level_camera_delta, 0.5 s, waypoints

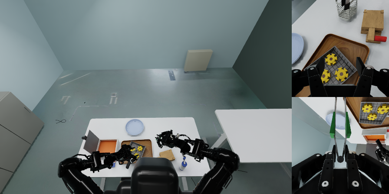R 76 951 474, -58 59 56, -53 25 -81, 21. L -103 1063 402, 56 69 46, 50 16 -85, 63. Camera 1239, -1 72 69, 100 2 0

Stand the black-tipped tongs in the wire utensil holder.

R555499539490539510479 L477535476482461502491
